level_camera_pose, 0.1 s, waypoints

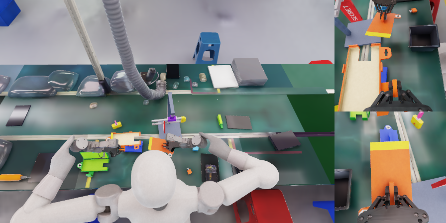R 6 1097 453, -76 62 17, 9 -16 98, 8. L -255 1021 389, 69 70 18, 9 15 -98, 8. Camera 1244, 1 84 55, 100 -2 0
R501774363424562517509484598008 L436755347569570518509515402008

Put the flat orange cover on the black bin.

R509790361441580498488494599000 L436755347569570518509515402000
